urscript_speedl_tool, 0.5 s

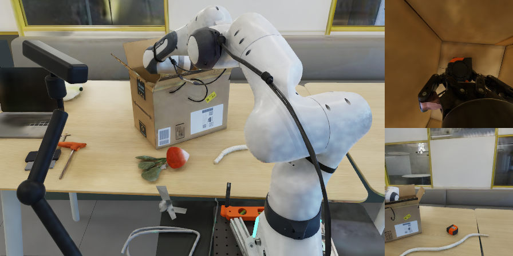R -97 689 1164, -7 95 -29, -61 19 77, 68. Camera 728, 0 51 86, 100 0 0

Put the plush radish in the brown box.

speedl(in_tool([0.000, -0.001, 0.001, 0.00, 0.01, 0.00]), a=5)
rq_move(1)
